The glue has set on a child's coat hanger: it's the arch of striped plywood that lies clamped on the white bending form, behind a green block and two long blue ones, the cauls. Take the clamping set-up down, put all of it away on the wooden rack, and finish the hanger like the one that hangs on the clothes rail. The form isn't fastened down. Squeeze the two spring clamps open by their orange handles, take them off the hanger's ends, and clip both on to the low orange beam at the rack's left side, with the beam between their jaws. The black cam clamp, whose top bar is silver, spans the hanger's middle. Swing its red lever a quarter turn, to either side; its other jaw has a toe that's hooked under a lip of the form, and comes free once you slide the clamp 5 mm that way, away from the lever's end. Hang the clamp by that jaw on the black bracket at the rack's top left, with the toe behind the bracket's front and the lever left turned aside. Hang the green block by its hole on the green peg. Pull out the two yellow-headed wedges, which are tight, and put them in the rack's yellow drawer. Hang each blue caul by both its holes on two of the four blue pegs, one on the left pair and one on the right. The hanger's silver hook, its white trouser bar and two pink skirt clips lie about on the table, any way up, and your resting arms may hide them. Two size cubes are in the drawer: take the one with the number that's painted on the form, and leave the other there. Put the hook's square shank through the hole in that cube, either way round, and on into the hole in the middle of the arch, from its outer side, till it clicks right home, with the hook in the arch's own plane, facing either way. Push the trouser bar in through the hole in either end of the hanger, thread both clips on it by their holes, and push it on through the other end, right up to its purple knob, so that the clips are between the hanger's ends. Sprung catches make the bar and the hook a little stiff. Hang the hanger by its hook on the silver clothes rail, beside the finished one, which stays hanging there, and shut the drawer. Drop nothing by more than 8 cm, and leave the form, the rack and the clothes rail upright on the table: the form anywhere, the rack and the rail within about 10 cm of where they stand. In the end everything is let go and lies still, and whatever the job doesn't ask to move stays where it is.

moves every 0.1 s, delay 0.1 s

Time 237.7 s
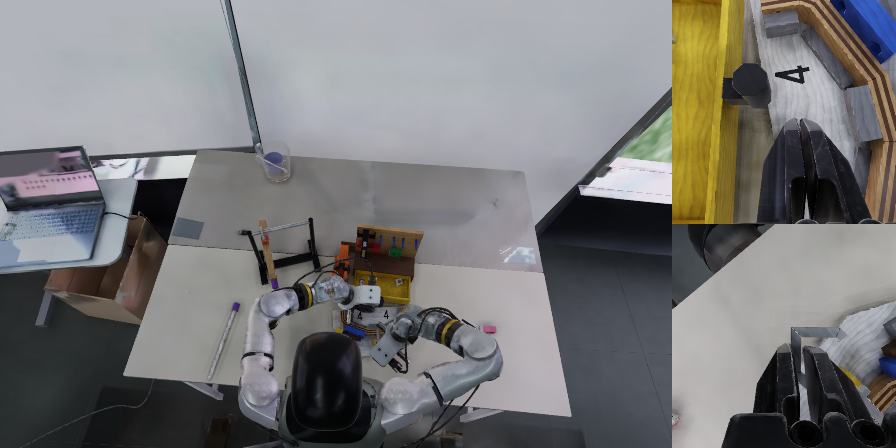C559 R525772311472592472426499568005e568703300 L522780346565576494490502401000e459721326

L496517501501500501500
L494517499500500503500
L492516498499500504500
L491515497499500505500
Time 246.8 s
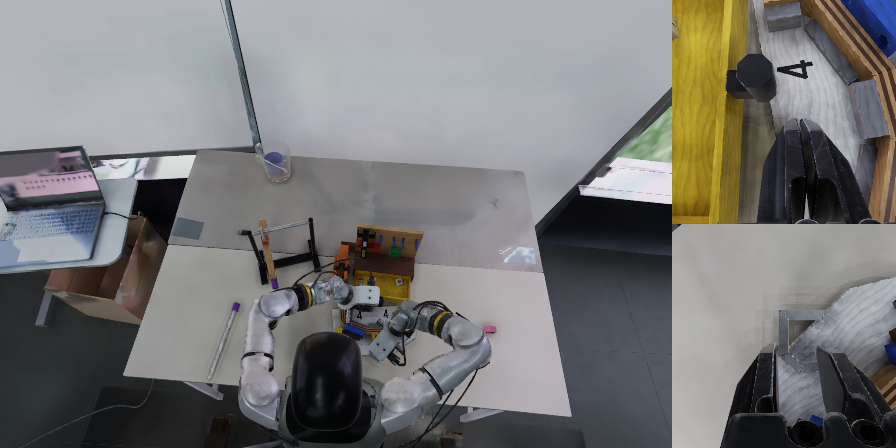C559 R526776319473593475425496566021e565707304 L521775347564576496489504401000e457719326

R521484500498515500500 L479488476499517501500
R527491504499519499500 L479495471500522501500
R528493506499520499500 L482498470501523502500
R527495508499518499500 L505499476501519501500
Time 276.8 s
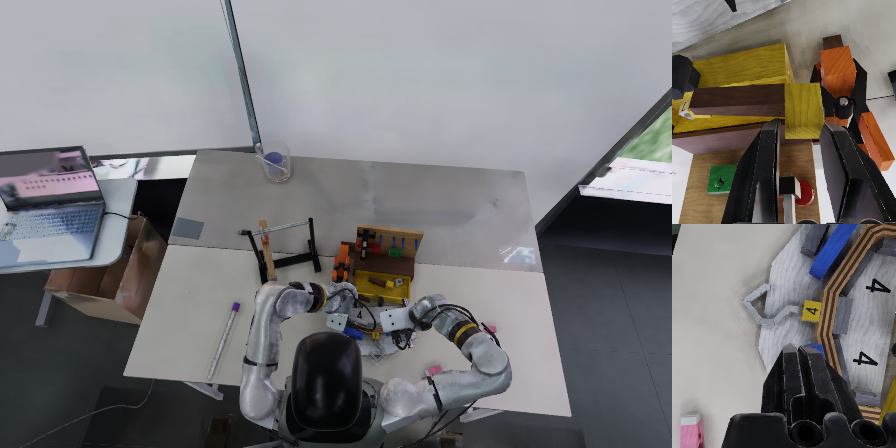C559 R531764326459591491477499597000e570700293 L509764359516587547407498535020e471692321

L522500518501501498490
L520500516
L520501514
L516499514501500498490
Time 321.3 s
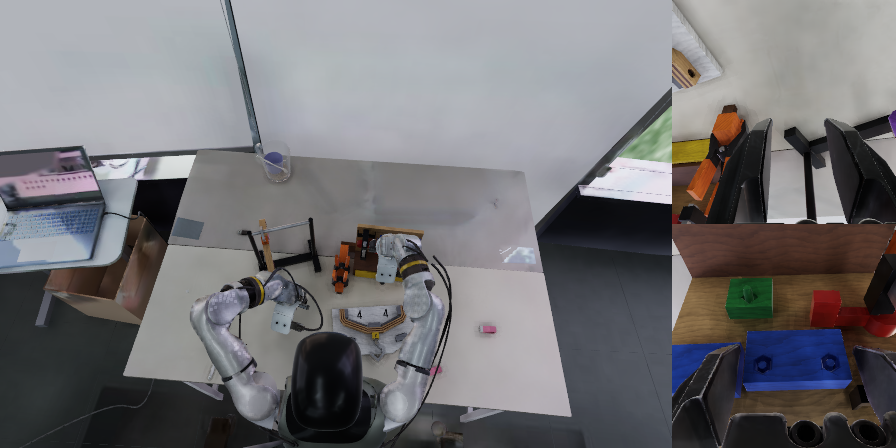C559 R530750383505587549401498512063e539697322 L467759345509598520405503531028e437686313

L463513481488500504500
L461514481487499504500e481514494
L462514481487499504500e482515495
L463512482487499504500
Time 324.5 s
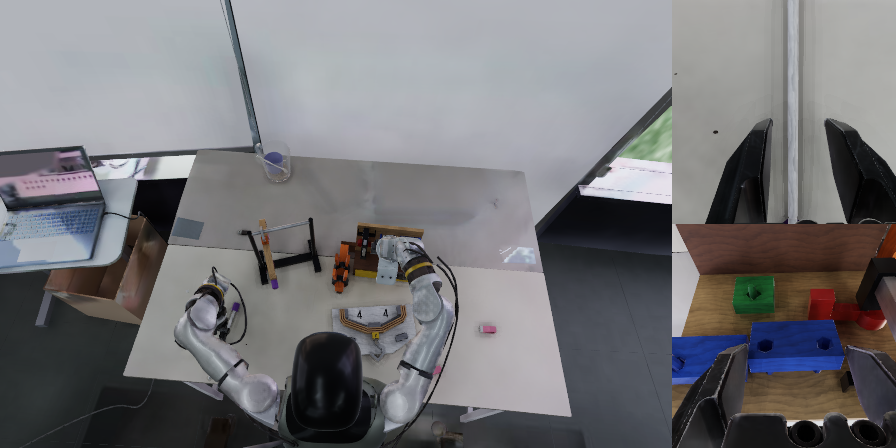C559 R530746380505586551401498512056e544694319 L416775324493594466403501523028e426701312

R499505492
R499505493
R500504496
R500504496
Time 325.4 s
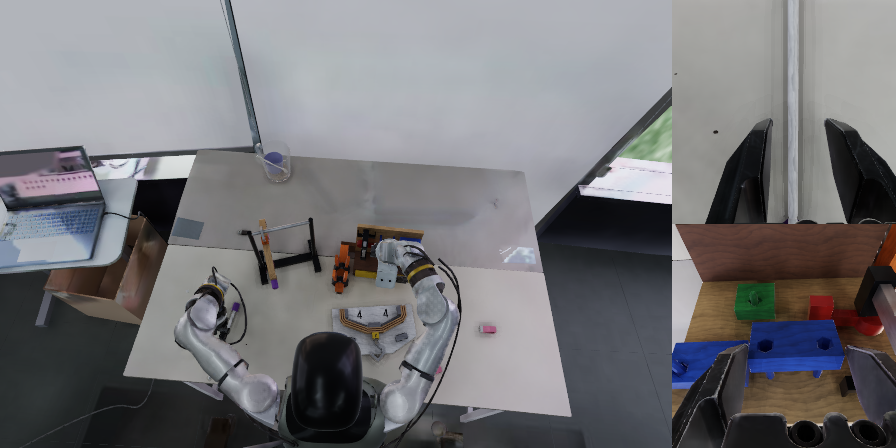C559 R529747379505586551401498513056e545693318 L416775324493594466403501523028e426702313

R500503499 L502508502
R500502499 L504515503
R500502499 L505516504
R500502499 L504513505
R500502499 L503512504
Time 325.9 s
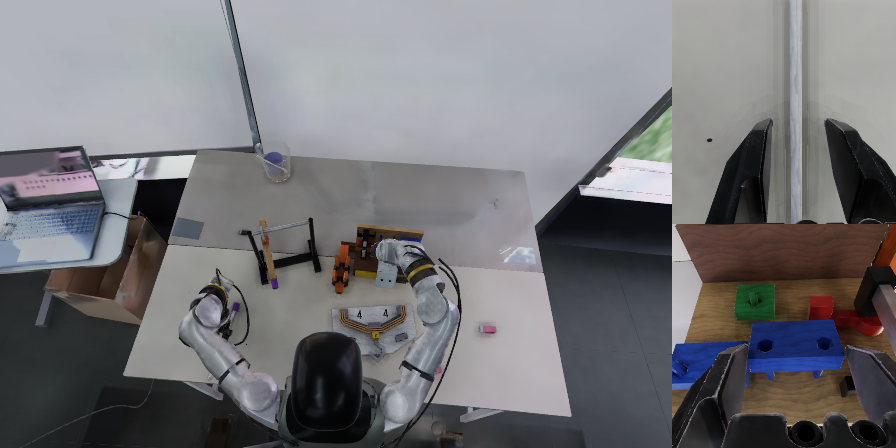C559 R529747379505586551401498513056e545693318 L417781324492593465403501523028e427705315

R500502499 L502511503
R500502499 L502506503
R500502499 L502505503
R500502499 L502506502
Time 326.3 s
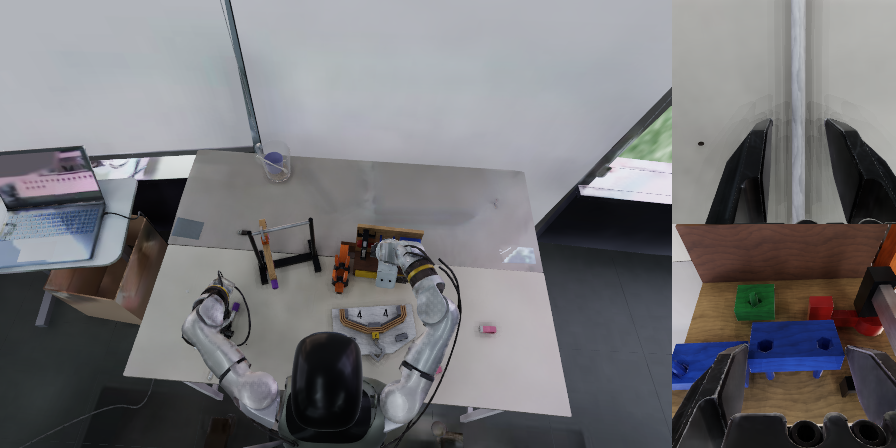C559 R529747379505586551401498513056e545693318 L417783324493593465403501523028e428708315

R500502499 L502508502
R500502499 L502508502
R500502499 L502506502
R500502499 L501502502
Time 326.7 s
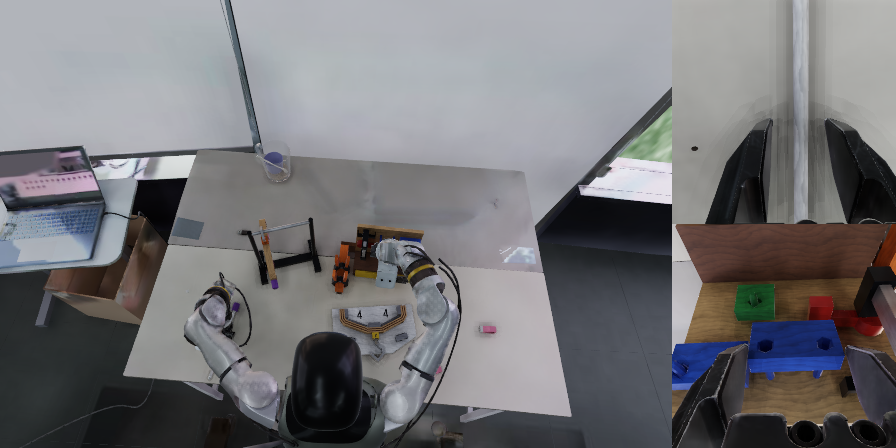C559 R529747379505586551401498513056e545693318 L417786324493593465403501523028e428709316

R500502499 L501500502
R500502499 L502500502
R500502499 L502501501
L502501501
R500502499 L502500501
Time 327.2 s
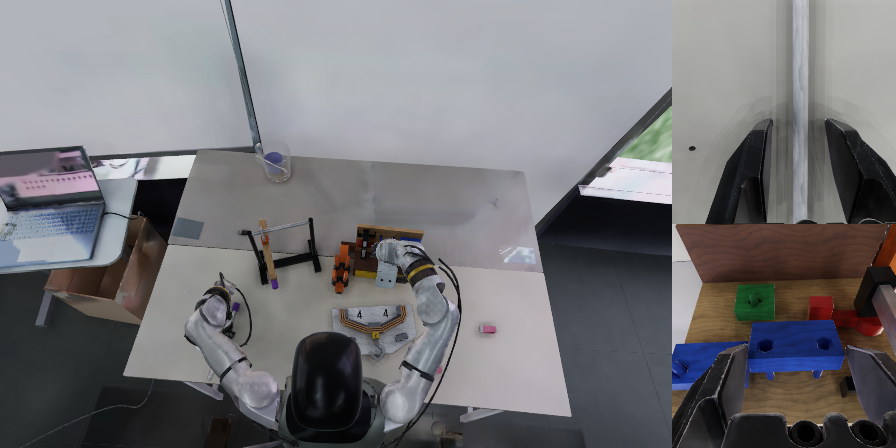C559 R529747379505586551401498513056e545693318 L417786324492593465403501523028e428709316

hold
R500502499
R500500500498500500490
R500498501
R500497503498501500490
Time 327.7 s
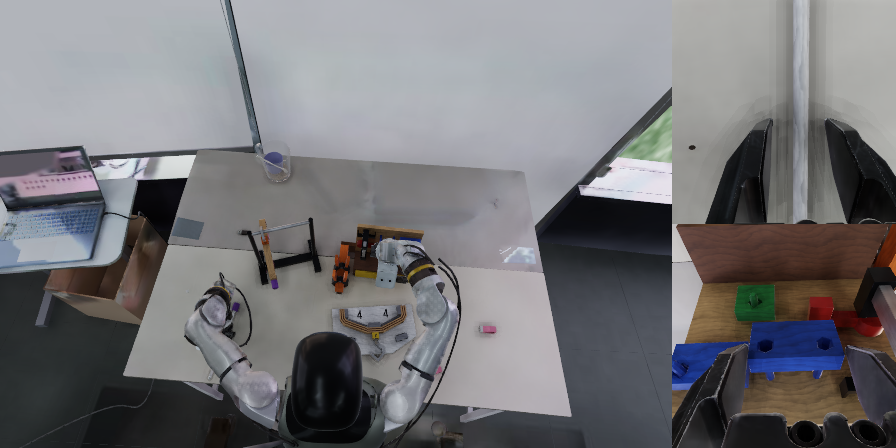C559 R529747378505587549401499513056e544694319 L417786324492594465403501523028e428709316

R501498506498501501490
R500493512
R501491513
R502491511503502501490
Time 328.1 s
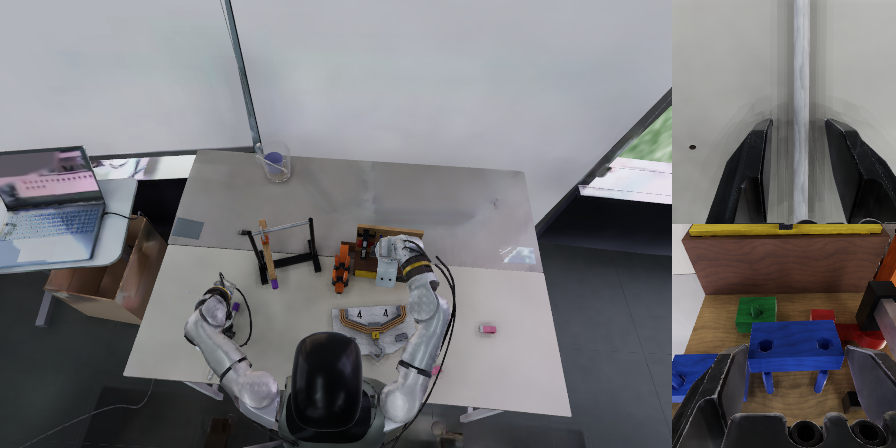C559 R529749378505590543401500512056e541695321 L417786324493594465403501523028e428709316

R502490510504502501490
R502490509505502500490
R502490508505501500490
R501490509505501500490
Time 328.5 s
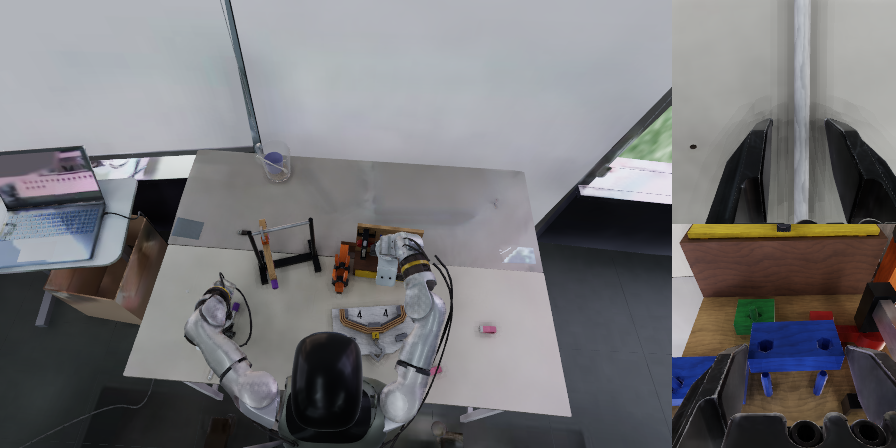C559 R529749378505591542401499512056e540696321 L417786324493594465403501523028e428709316

R502490509505502500490
R502490509505502500490
R501491507504501500490
R501492505504501500490
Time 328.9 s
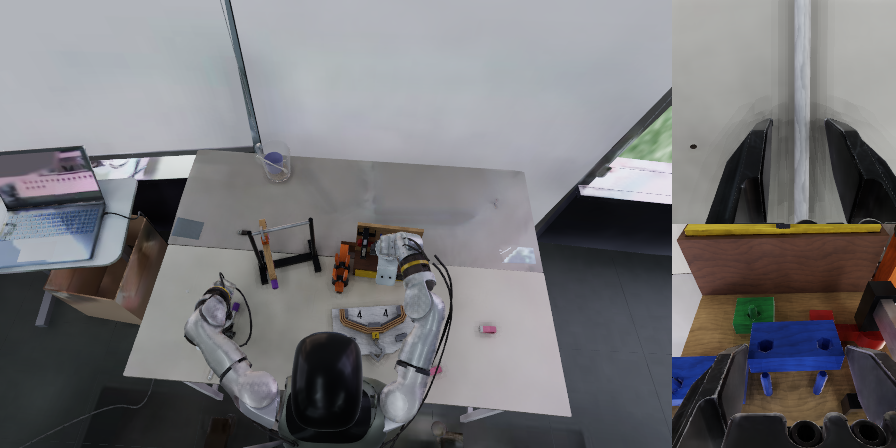C559 R529748380504590544401499513056e539696321 L417786324493594465403501523028e428709316

R500494503
R498501499
R499504497
R499503498
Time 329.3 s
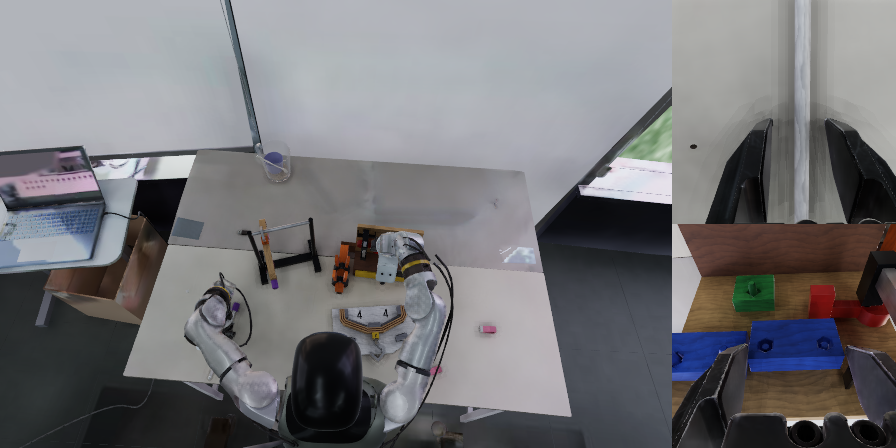C559 R530746381505588547401499514056e540695321 L417786324493594465403501523028e428709316

R499503498
R500503500 L500500500500500500472
R500503503 L500500500500500500472
R501503505 L500501500500500500486
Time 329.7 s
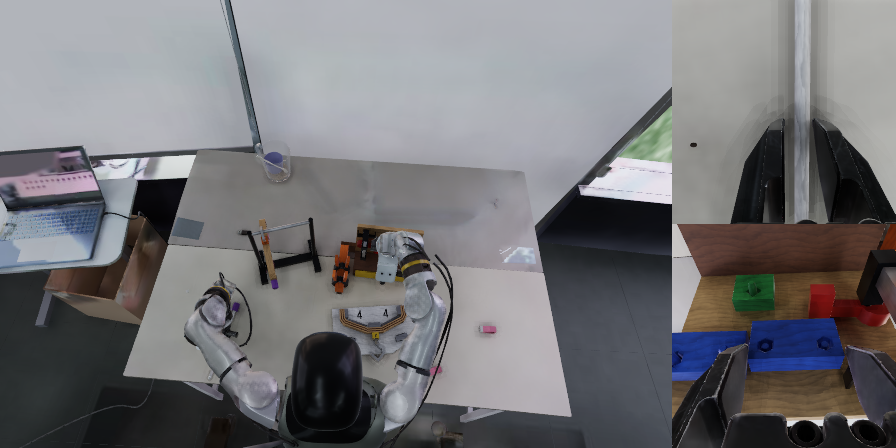C559 R530746382505588547401499514056e538696322 L418786325493594466403501523007e428709316

R501503505 L499501499500500500494
R501503503 L499500499500500500494
R501503500 L499500499500500500494
R501503499499500500514
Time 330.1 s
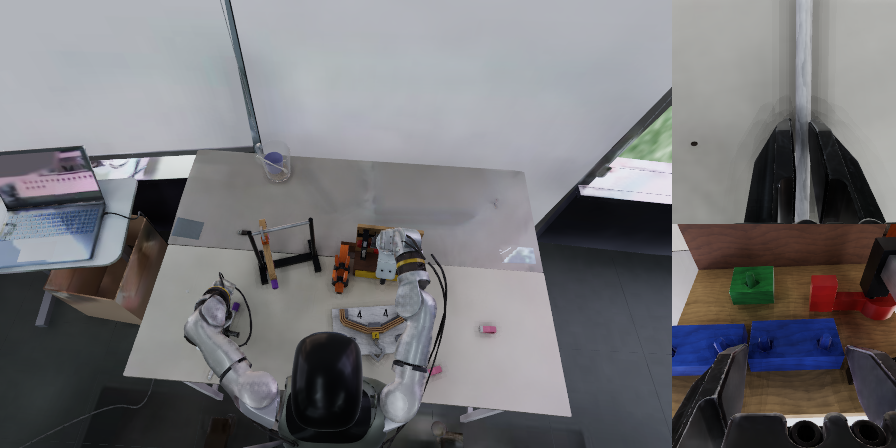C559 R530746383506588547401499514056e535697323 L418786325493594466403501523007e428709316

R500503499499500500508
R501503499499500500506
R501503499
R501502499
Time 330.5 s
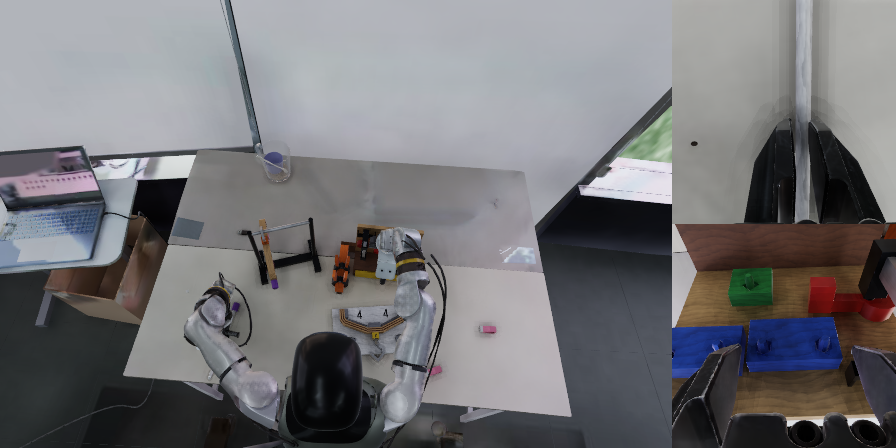C559 R530746383505588547401498514064e535697323 L418786325494594466403501523007e428709316

R501502499
R501501499 L503490499499503500494
L507480498499505500494
L517483495499511501494
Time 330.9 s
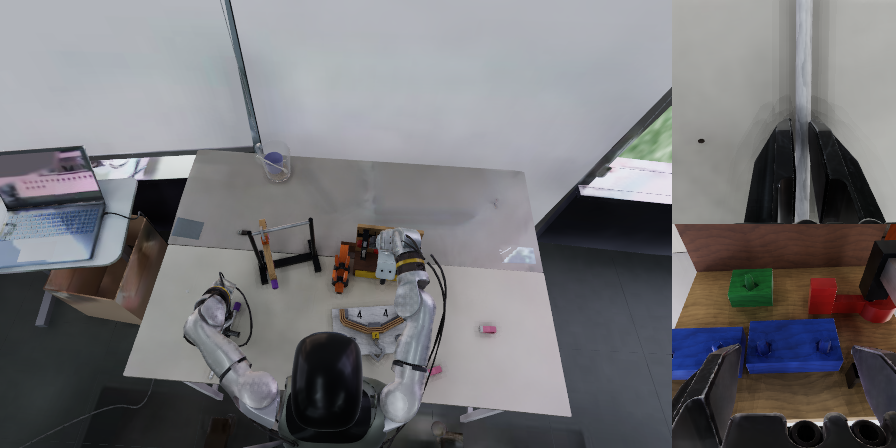C559 R530746383505588547401499514064e535697323 L420783325495594467403503525007e428707315

L525492491498517502494
R500496496 L535498490498521501494
R499492492 L535498492499522501494
R496488490 L537498493499522500494e506500506
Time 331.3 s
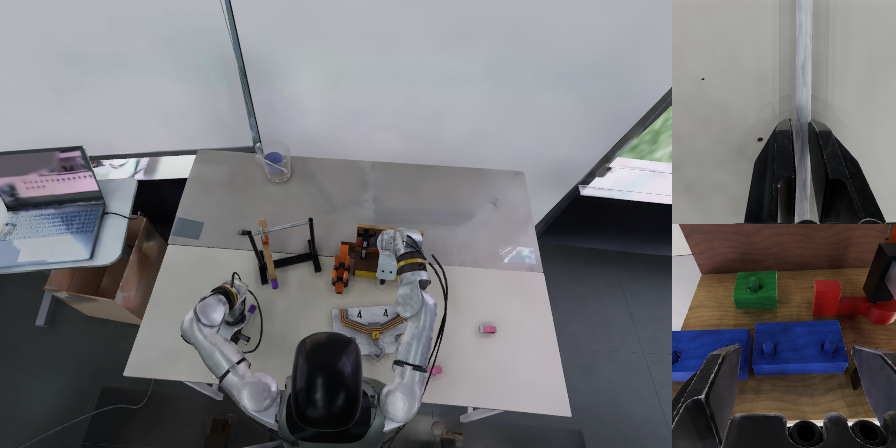C559 R531746382506589546401499515064e537696322 L429781322485594468411502546007e429704316

R494486490 L537498493500522500494e509502508
R494491494 L537498494500522500494
R493495498 L537498493500523500494
R494497500 L537498495500522500494
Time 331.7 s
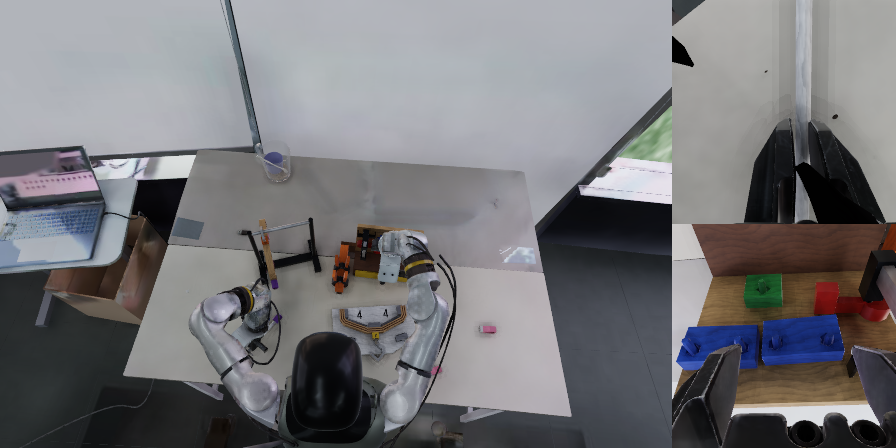C559 R531743379506589546401499515064e540693320 L442781319477594473427501568007e433704319

R495497501 L537497494500522500494
R495497501 L524498496500514500494
R496496501 L521498496500512499494
R497497501 L520498497500512500494
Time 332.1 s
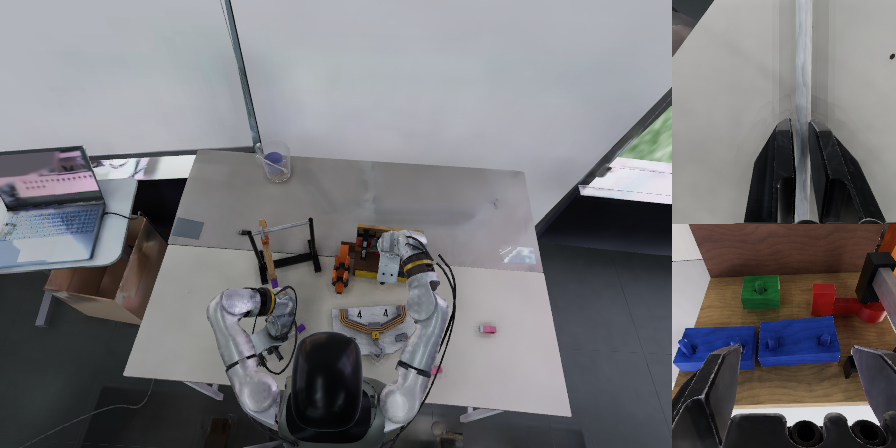C559 R530742380505588546401499514064e540693320 L453781317472594479444502583007e442704324

R498498500 L523498497500514500494
L514498498500508500494
L511501499500506499494
L510503499501506500494
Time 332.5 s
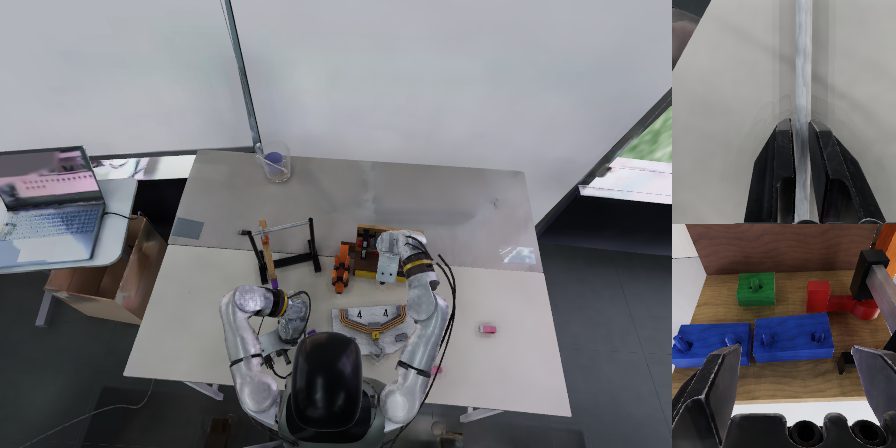C559 R529742380505588546401499514064e540693320 L458782316470594482453502588007e447705325

L510504499501506500494
L507503499500504500494
L503505499
L502506501
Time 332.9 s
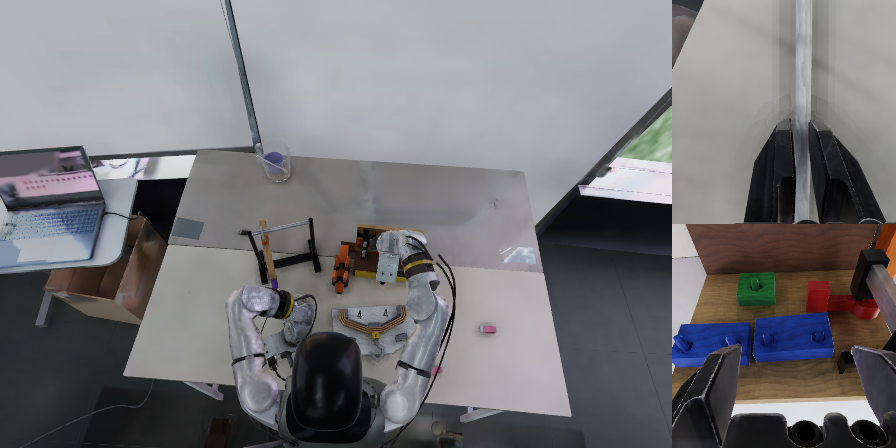C559 R530742380505588546401499514064e540693320 L460783315469593483457502590007e449707326

L501507502
L501506502
L500504501
hold
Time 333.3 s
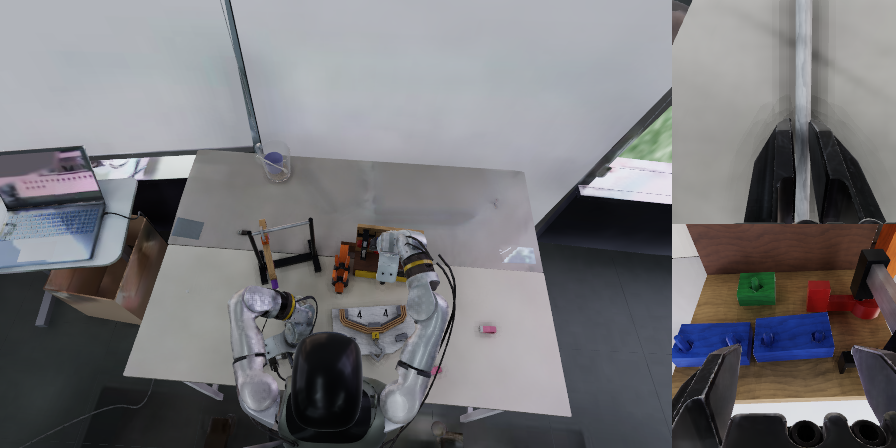C559 R530742380505588547401499514064e540693320 L460786316469594483457502590007e450708326

hold
hold
R506506488494503504461 L500499500
R513513476488507508461
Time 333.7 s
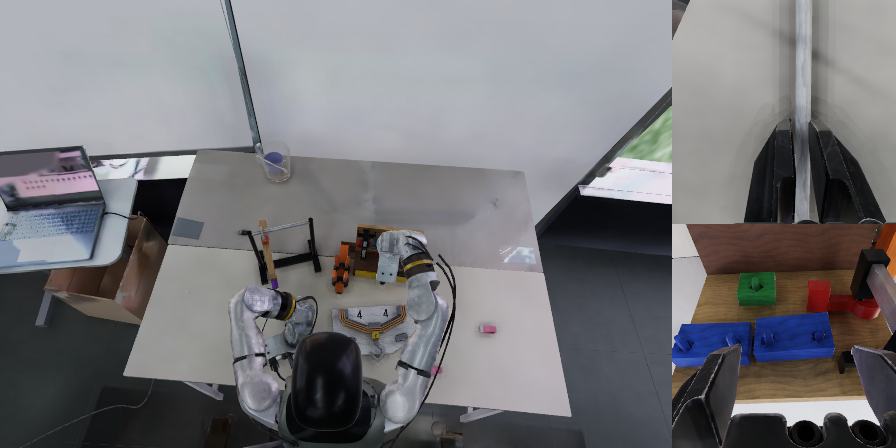C559 R530742379505589546401498515050e542693319 L460786316469594483457502590007e450709326

R502518467484509511476 L500499500500501500518
R486521466482509511495 L500499501501501500518
R472520468483509511500 L500499500500501500513
R469519470484510511500
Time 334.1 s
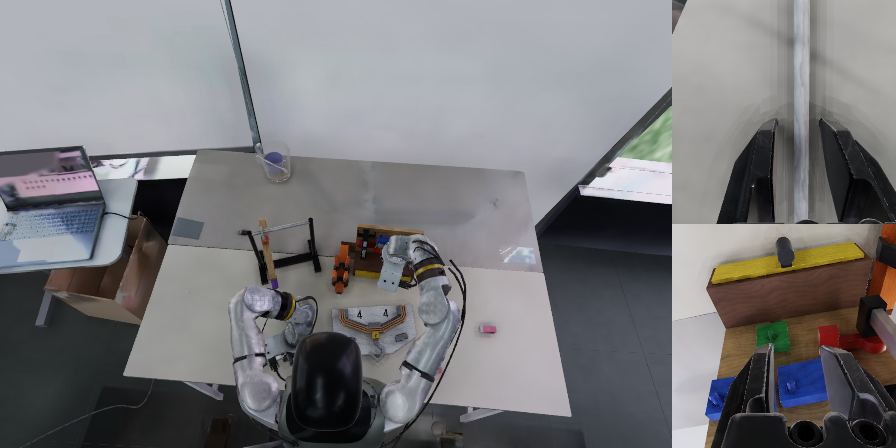C559 R528747368498596529404489527026e546693318 L460786316469594484458502591023e450709326

R475515476488508509500
R474514477488507508500
R471515476487508509500
R473514478488507508500
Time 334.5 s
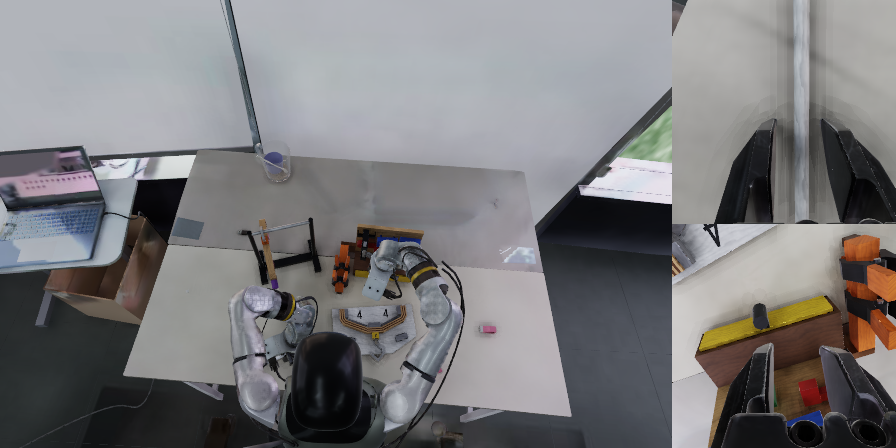C559 R519751361490598516409485539026e547694318 L460786316469594484458502591023e449708326

R471514477487507508500 L498488500
R470514476486508508500 L495477500
R473513478488507508500 L495476498
R475512479489507508500 L482487497
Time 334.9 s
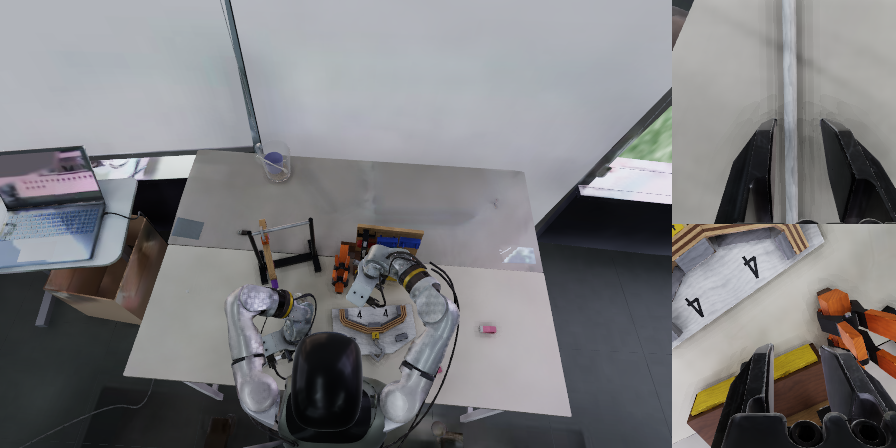C559 R510755354483598504415483549026e545695319 L459779317469594485458500591023e446704325

R474511479489506508500 L469495498
R471512478489506508500 L460499502
R478508484492504507500e499510503 L472500501
R479507485492505507500e500511503 L471501502
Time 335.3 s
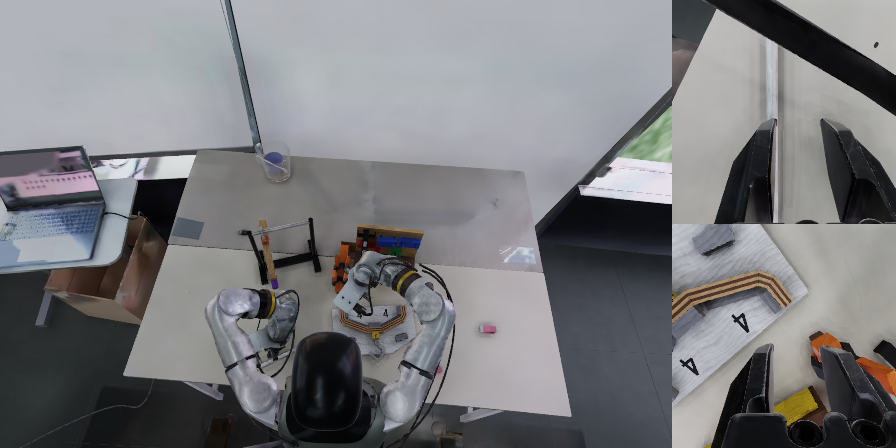C559 R502759347475597494420483557026e544697320 L448778317469594483457502590023e437702321

R476507483491506507500 L467501502
R472508480490506508500 L458501503
R478507484492504507500 L470500503
R476508482490505508500 L484501503
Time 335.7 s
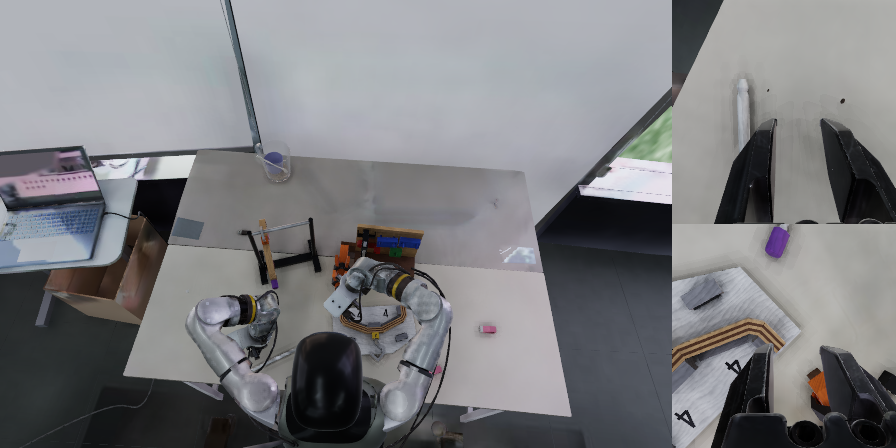C559 R495761342468594487425483564026e543700321 L437778318470594484457502590023e430702316

R470509478488507509500 L495501500
R471509478489507509500 L497501499
R470508478489507509500 L497501498
R468509476487507510500 L498501498
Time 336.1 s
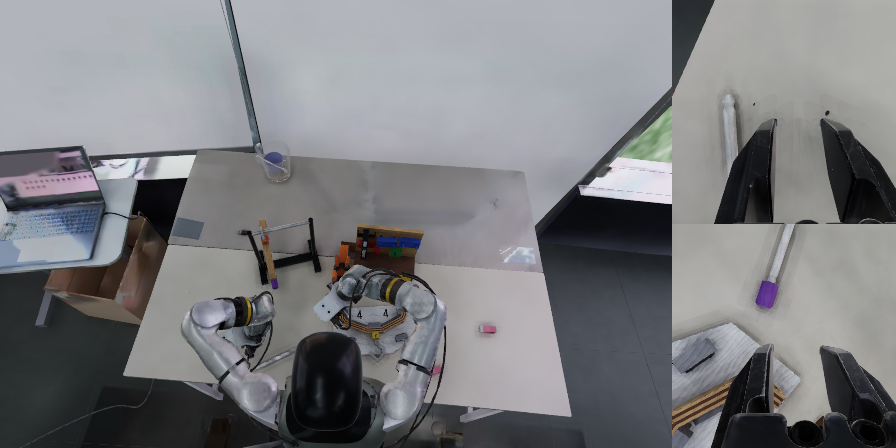C559 R487765337459589480433485572026e541703322 L436778318470594484458502591023e428702315

R471508478488506509500 L498501498
R471508478488508509500 L498501498
R467508476488508510500 L499501499
R471507478489507509500 Le503496502
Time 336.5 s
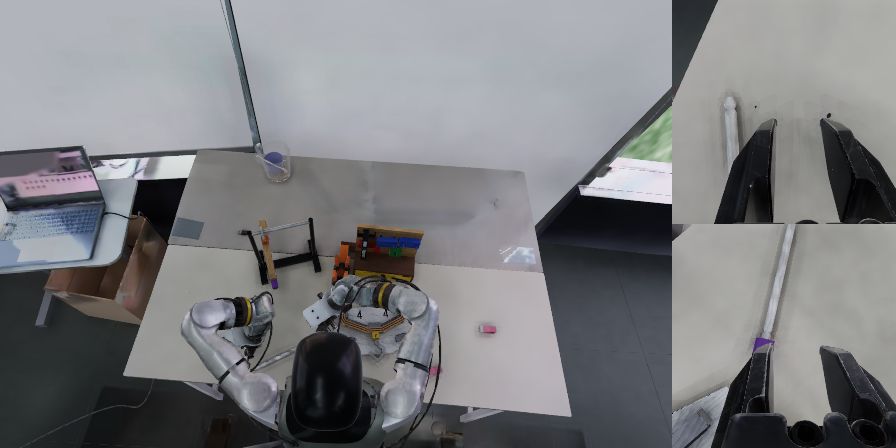C559 R477769329448581472441490580026e538708324 L436778318470594483458503591023e428702315

R471506479489507509500 Le504495502
R471506479489507509500
R471506478489506509500
R481502487493505506500
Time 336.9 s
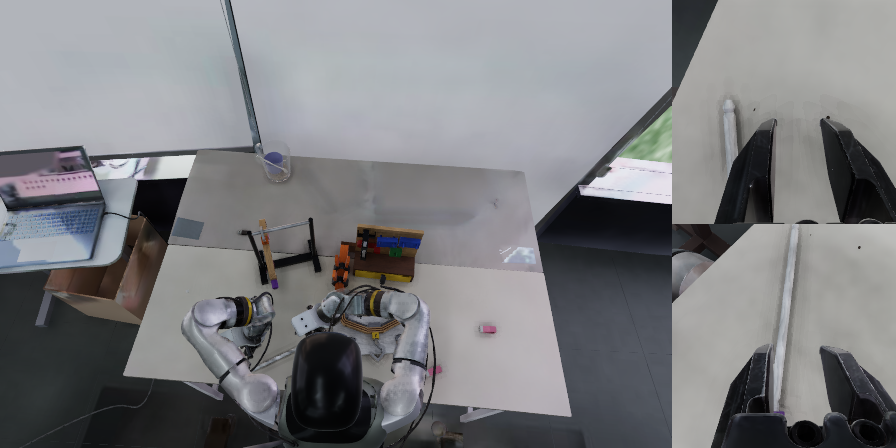C559 R468772322439573468448495585026e535714324 L435778318469594483458502591023e429701315

R484501489494504506500
R484501489494503505500e497516498
R483501487493503506500
R485499490495502505500
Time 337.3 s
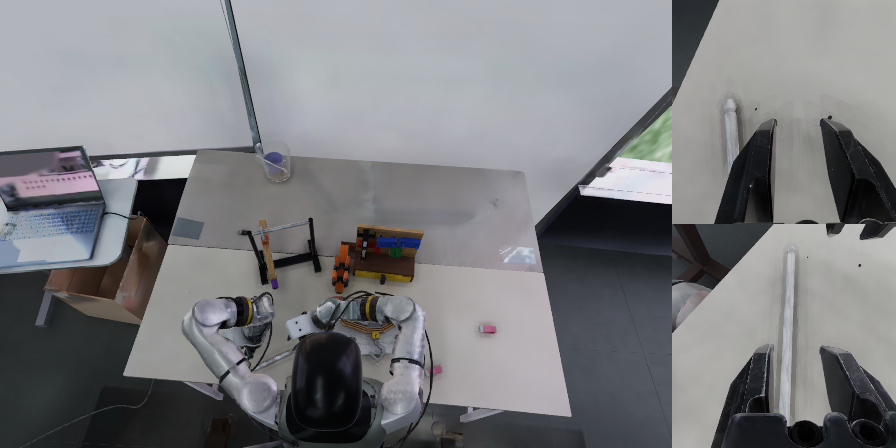C559 R463773319434567466453499588026e533719324 L436778318469594483458503591023e429701315

R488499492497502504500
R489499491497501504500
R490499491496501504500
R489499490496501504500
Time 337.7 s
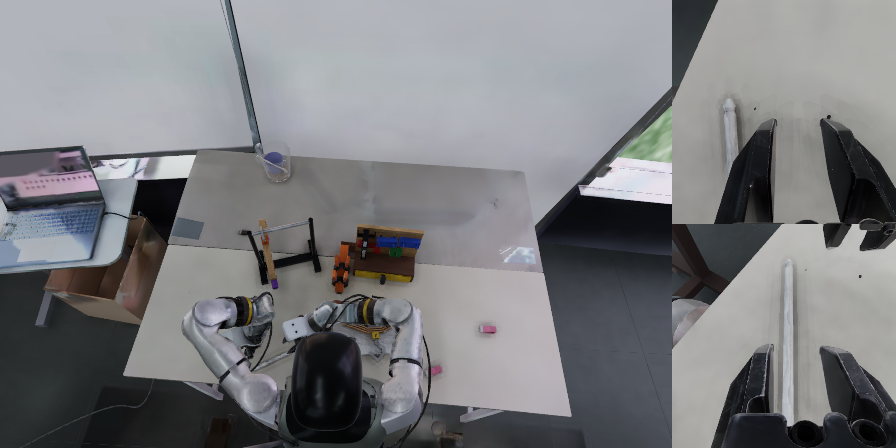C559 R461774318433565466455500589026e532722324 L436778318469594483458502591023e429701315

R489498491496502505500
R491497492497501504500
R493496494497500503500
R494496494498499503500
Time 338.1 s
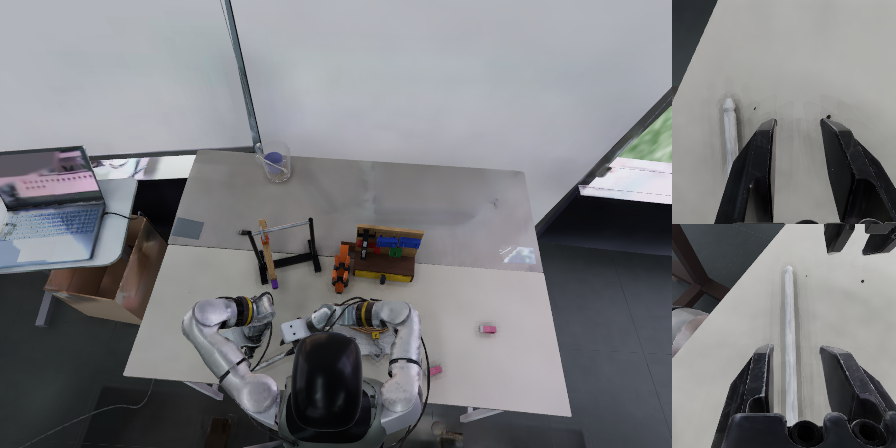C559 R459775317431564466456501590026e532723323 L436778318469594483458502591023e429701315

R495496494498500503500
R496496494498500503500
R496496493498499503500
R497496496
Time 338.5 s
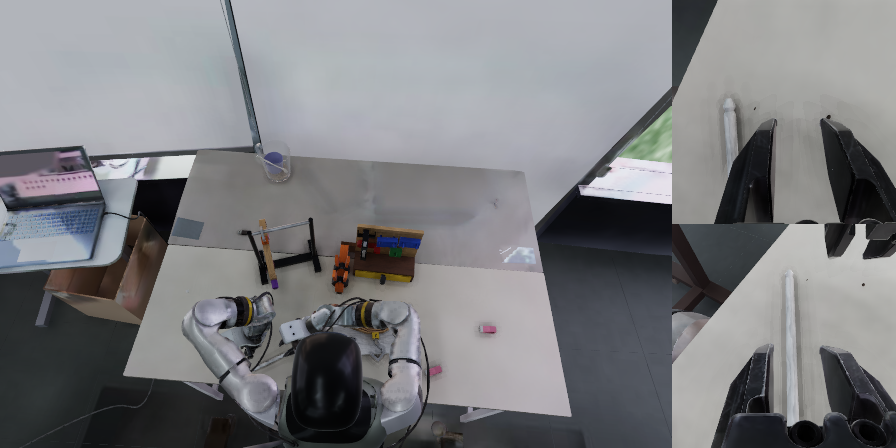C559 R458775316430562465456501590026e532724323 L436778318469594483458502591023e429701315

R498497497
R499499497
hold
hold
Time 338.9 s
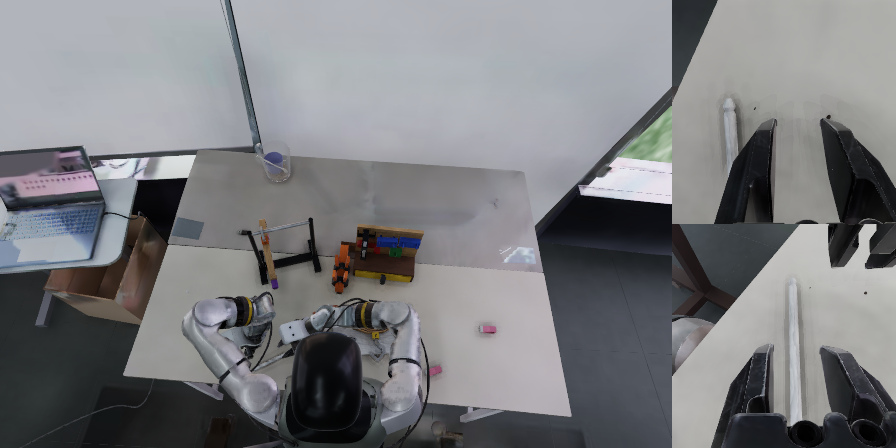C559 R458774316429561465456501590026e531724323 L436778318469594483458502591023e429701315

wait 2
R499509500500501500500
R498517500
R498519502500502499500
R501517502
